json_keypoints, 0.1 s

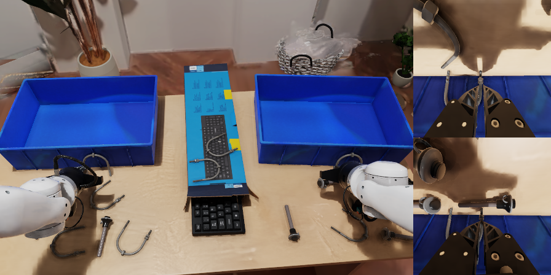R 579 -362 44, 68 -2 -73, 3 100 0, 5. L 576 328 40, 77 3 -64, -3 100 1, 5. Camera 81 -5 796, 62 0 -78, 0 -100 0
{"right": {"points": [497.1, -358.9, 131.5, 578.6, -374.2, 43.9, 579.3, -349.1, 43.7]}, "left": {"points": [483.2, 323.8, 116.4, 575.3, 340.0, 40.2, 576.1, 315.1, 40.0]}}

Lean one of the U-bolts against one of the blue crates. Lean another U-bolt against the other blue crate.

{"right": {"points": [499.0, -358.8, 129.6, 580.7, -371.5, 42.0, 581.3, -351.5, 42.0]}, "left": {"points": [484.4, 322.5, 115.4, 576.6, 335.7, 39.1, 577.2, 315.7, 39.0]}}
